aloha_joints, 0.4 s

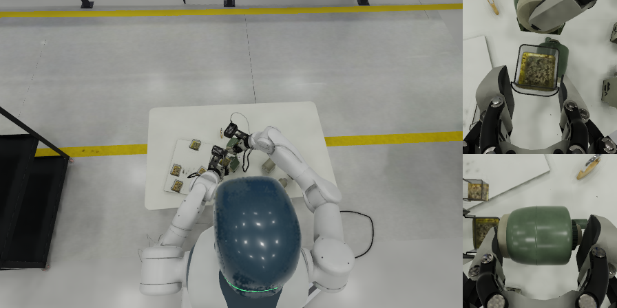R joints -30 -72 31 -66 -30 -19 56, 556 15 153, 27 59 -76, 85 -52 -10, 87. L joints 82 -76 -63 -111 76 6 -56, 466 67 136, 70 -33 -63, -43 -90 -1, 54. Camera -5 60 1298, 41 -3 -91, -3 -100 2
[1.431, -1.332, -1.091, -1.941, 1.333, 0.105, -0.983, 0.43, -0.529, -1.263, 0.546, -1.147, -0.524, -0.336, 0.976, 0.69]

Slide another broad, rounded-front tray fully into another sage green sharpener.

[1.408, -1.358, -1.085, -1.907, 1.344, 0.121, -0.978, 0.28, -0.530, -1.264, 0.546, -1.149, -0.525, -0.333, 0.977, 0.37]
